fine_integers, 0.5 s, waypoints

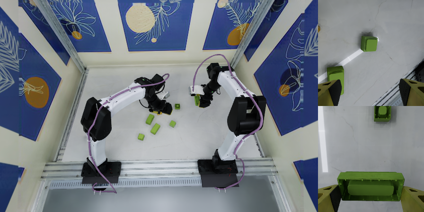R 352 -240 120, 2 29 -96, 100 -2 2, 63. L 270 -31 124, -16 -45 -88, -38 -80 47, 63. Camera -113 -5 851, 51 0 -86, -2 -100 -1
35173,-23980,11988,-20842,-20556,-3362,6285,27013,-3134,12429,25875,-5666,-804,6328

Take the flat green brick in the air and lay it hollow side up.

35018,-30096,8898,-21999,-21554,700,5286,24883,-2965,10763,29092,-7472,-1639,6394
